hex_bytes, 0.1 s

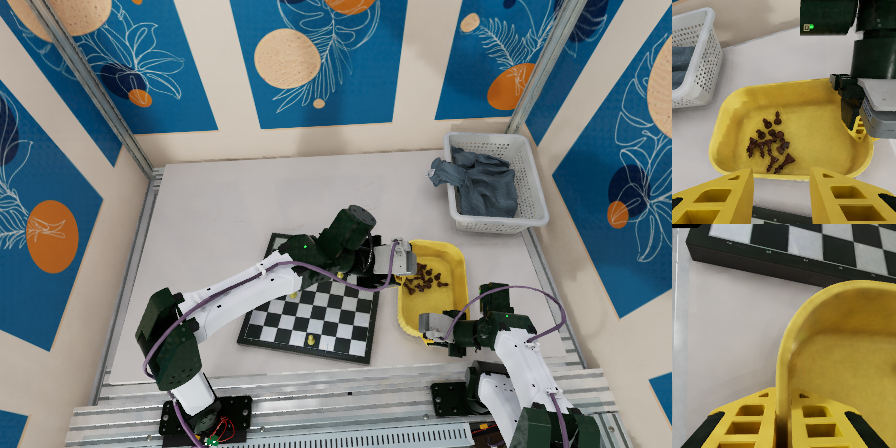R 196 906 289, -71 67 22, 10 -22 97, 5. L 117 723 367, 79 59 13, -4 26 -96, 26. Camera 954, -2 83 55, 100 2 0

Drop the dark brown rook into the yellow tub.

7FB8058007F47FB7FA9BA7FD8097F87EB805804B5E
